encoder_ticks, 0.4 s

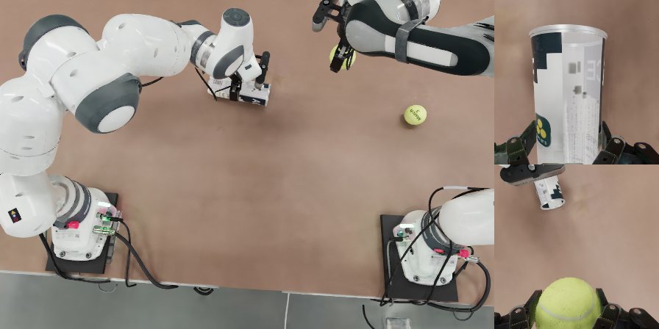R joints 13 -5 25 -122 0 118 -29, 419 -204 289, 2 -3 -100, 92 -38 3, 66. L joints -60 36 15 -107 -15 142 63, 451 84 36, 0 0 -100, -99 12 0, 75. Camera -160 24 1071, 31 1 -95, 7 -100 1
2192,1995,2327,664,2051,3388,1721,66,1365,2456,2217,829,1877,3666,2765,75

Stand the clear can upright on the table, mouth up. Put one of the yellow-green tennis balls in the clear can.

2196,1997,2329,669,2051,3387,1722,27,1395,2366,2188,805,1833,3642,2813,34
